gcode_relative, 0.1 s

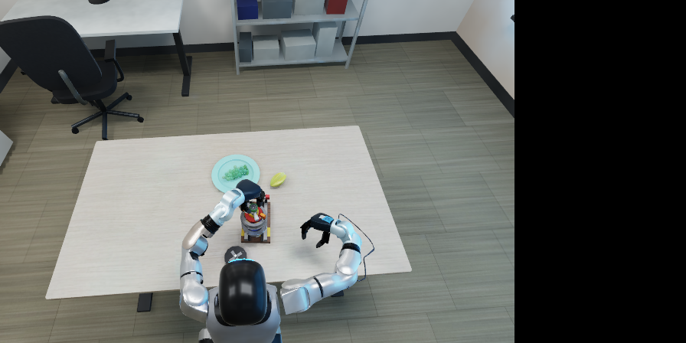R 228 -259 148, -64 52 -57, 64 77 -1, 46, tips -56 55 113, -54 110 120, -62 49 36. L 344 -45 244, -17 -8 -98, 55 -84 -3, 31, tips 2 62 124, 3 102 130, 42 42 54. Camera -154 -32 1215, 56 -3 -83, -7 -100 -1

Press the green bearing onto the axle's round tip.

T1 G91 G1 X0.0 Y0.0 Z0.0 A0.0 B0.0 C0.0 S43.2
T2 G91 G1 X-0.3 Y0.5 Z-3.3 A0.3 B0.3 C0.0 S17.5
